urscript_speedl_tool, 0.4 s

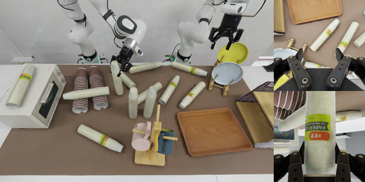R -115 590 562, -47 50 -73, 83 -3 -55, 49. L 447 435 605, -1 96 -28, -100 1 7, 77. Camera 797, 2 81 59, 100 -2 0

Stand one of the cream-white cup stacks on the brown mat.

speedl(in_tool([0.000, 0.001, -0.001, 0.01, 0.00, -0.01]), a=5) # right
rq_move(231) # right
speedl(in_tool([0.001, -0.001, -0.002, 0.00, -0.01, 0.00]), a=5) # left
rq_move(32) # left
